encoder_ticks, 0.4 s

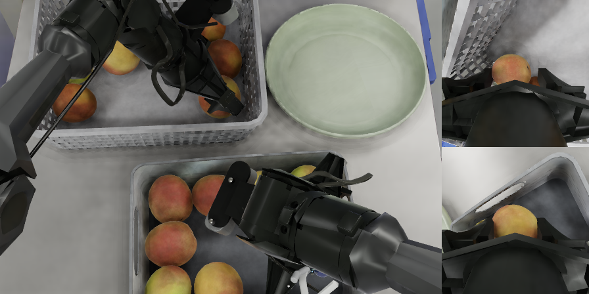R joints 52 101 -68 -23 66 2, 251 -92 54, 28 -24 -93, -83 42 -36, 50. L joints -22 131 -114 -25 64 34, 452 27 41, 9 -45 -89, 74 63 -24, 69. Camera 3 1 726, 47 2 -88, 1 -100 -2
2640,3194,1276,1782,2798,2072,50,1799,3544,756,1762,2771,2432,69

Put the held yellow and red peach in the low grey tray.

2635,3203,1292,1779,2779,2075,61,1791,3554,758,1759,2769,2438,58
